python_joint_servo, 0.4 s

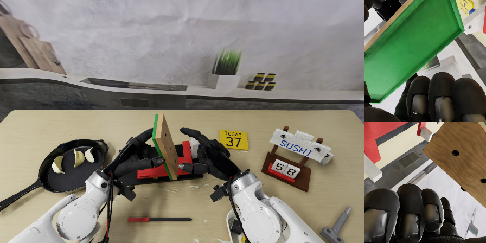R joints -87 -68 61 -86 -27 -16 -14, 467 -14 163, 2 99 -16, -100 2 -1, 88, tips -87 -106 182, -71 -226 186, -26 -129 97, -21 -133 86, 2 -125 79. L joints 80 -60 -52 -81 5 -30 14, 463 38 196, -2 -99 15, 100 -3 -1, 70, tips -62 103 201, -39 192 202, -20 121 110, -9 124 99, -1 121 84. Camera 163 -12 615, 70 1 -72, 0 -100 -1
right.servo_j([-1.522, -1.189, 1.067, -1.507, -0.474, -0.283, -0.242])
right.gripper.move(0.088)
right.move_thumb(-0.087, -0.106, 0.182)
right.move_index(-0.071, -0.226, 0.186)
right.move_middle(-0.026, -0.129, 0.097)
right.move_ring(-0.021, -0.133, 0.086)
right.move_little(0.002, -0.125, 0.079)
left.servo_j([1.404, -1.043, -0.903, -1.421, 0.086, -0.530, 0.250])
left.gripper.move(0.070)
left.move_thumb(-0.062, 0.103, 0.201)
left.move_index(-0.039, 0.192, 0.202)
left.move_middle(-0.020, 0.121, 0.110)
left.move_ring(-0.009, 0.124, 0.099)
left.move_little(-0.001, 0.121, 0.084)

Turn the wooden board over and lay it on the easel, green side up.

right.servo_j([-1.541, -1.055, 1.112, -1.613, -0.479, -0.222, -0.146])
right.gripper.move(0.078)
right.move_thumb(-0.078, -0.112, 0.185)
right.move_index(-0.061, -0.219, 0.190)
left.servo_j([1.403, -0.988, -0.902, -1.513, 0.199, -0.352, 0.249])
left.gripper.move(0.028)
